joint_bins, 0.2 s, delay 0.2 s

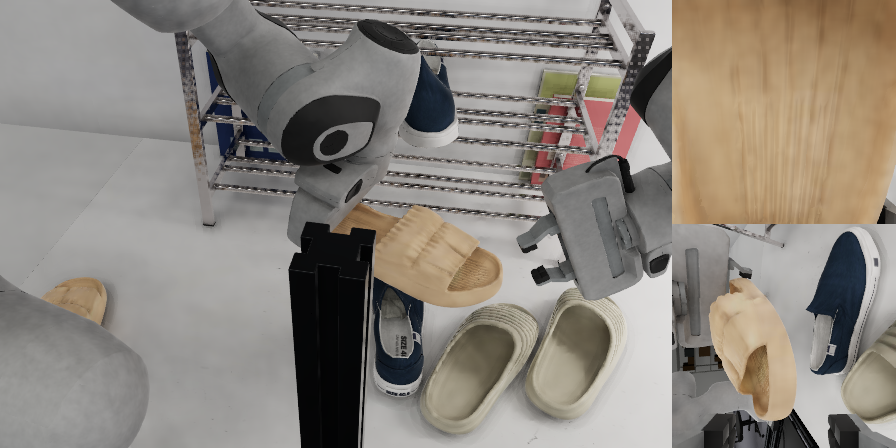R joints 16 -5 -17 -154 60 106 -14, 323 -150 220, -26 85 -46, 13 -44 -89, 52. L joints -16 -4 -14 -148 18 140 111, 379 105 195, 7 22 -97, -93 36 1, 76. Camera -225 4 704, 76 12 -64, 16 -99 0

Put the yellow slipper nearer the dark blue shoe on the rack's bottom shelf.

129 129 128 129 130 128 127 169 128 128 128 128 128 128 128 113
